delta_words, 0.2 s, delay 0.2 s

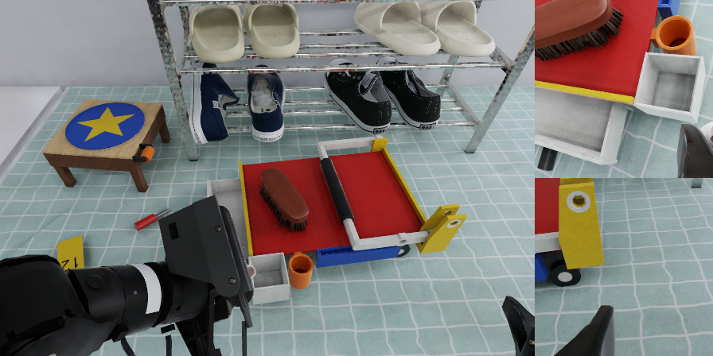R 346 409 168, 1 38 93, 100 2 -2, 100. L -47 384 191, 47 75 47, 30 37 -88, 24. Camera 538, -1 72 69, 100 1 0

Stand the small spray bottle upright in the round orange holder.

R right 0 L right 49 up 20 away 48 tipnear 1 ccw 11 tipright 19 close 24
